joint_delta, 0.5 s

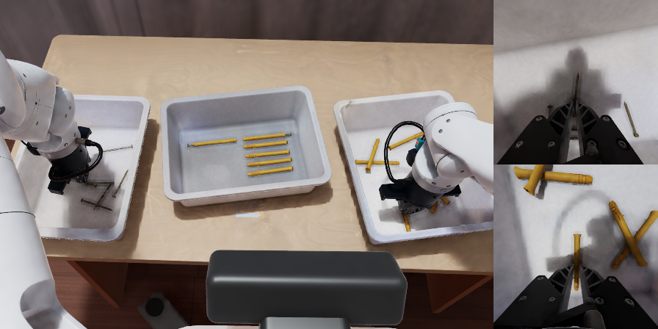R joints -25 -28 -2 -95 135 51 -53, 374 -276 16, -1 0 -100, 7 -100 0, 7. L joints -18 -66 92 -72 122 15 31, 437 364 16, 0 0 -100, 98 -20 0, 4. Camera -10 32 835, 51 1 -86, 1 -100 0

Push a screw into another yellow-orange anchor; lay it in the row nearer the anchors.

R547526506456584518428493 L426501515453501500528496
